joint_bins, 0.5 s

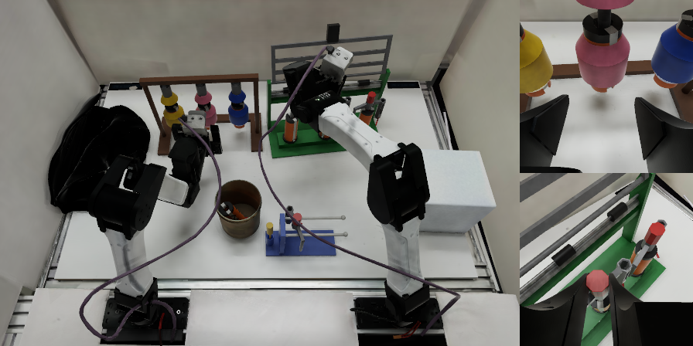R joints 29 121 106 -22 62 33, 531 -176 219, 75 -60 -28, -62 -79 0, 20. L joints -17 112 43 64 -13 -2, 487 193 105, 99 -7 -8, -7 -100 1, 73. Camera -178 14 954, 52 1 -85, 0 -100 -2

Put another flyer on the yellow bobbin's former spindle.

128 130 115 142 128 128 0 128 128 128 128 128 128 223
